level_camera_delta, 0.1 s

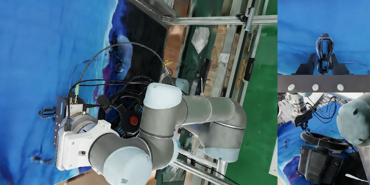R 259 526 -250, 16 99 -4, 26 0 96, 29. Camera 577, 75 58 -33, 61 -79 0

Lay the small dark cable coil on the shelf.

R499488501500500500471
